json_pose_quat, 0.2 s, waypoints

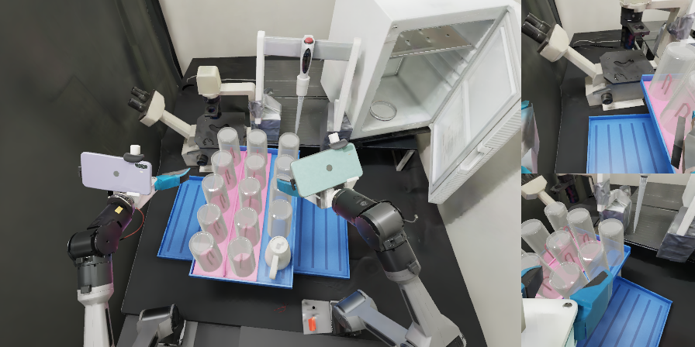R 286 -126 352, 75 29 -59, 32 -94 -6, 91. L 356 246 337, 87 -20 -44, -22 -98 0, 116. Camera -124 -20 993, 56 -1 -83, -4 -100 -1
{"right": {"position": [0.286, -0.126, 0.352], "rotation": [0.101, -0.881, -0.132, -0.443], "gripper": 0.091}, "left": {"position": [0.356, 0.246, 0.337], "rotation": [0.059, 0.845, -0.091, 0.523], "gripper": 0.116}}

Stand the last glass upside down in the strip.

{"right": {"position": [0.290, -0.159, 0.357], "rotation": [0.093, -0.871, -0.119, -0.467], "gripper": 0.115}}
